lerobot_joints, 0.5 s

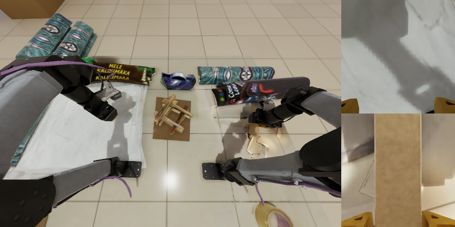R joints -38 99 65 -56 0 -19, 235 -437 53, 1 -1 -100, -34 -94 0, 34. L joints 10 82 72 -80 0 40, 232 289 155, 0 0 -100, -50 -86 0, 55. Camera 60 6 563, 40 1 -92, 2 -100 0
{"right_j1.pos": -38.3, "right_j2.pos": 98.8, "right_j3.pos": 65.0, "right_j4.pos": -55.5, "right_j5.pos": 0.0, "right_j6.pos": -18.6, "right_grip.pos": 36, "left_j1.pos": 9.6, "left_j2.pos": 82.2, "left_j3.pos": 71.8, "left_j4.pos": -79.8, "left_j5.pos": 0.0, "left_j6.pos": 39.6, "left_grip.pos": 59}

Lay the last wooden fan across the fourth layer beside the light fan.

{"right_j1.pos": -12.8, "right_j2.pos": 83.8, "right_j3.pos": 68.5, "right_j4.pos": -76.5, "right_j5.pos": -0.7, "right_j6.pos": 10.2, "right_grip.pos": 30, "left_j1.pos": 9.6, "left_j2.pos": 82.2, "left_j3.pos": 71.8, "left_j4.pos": -79.8, "left_j5.pos": 0.0, "left_j6.pos": 39.6, "left_grip.pos": 60}
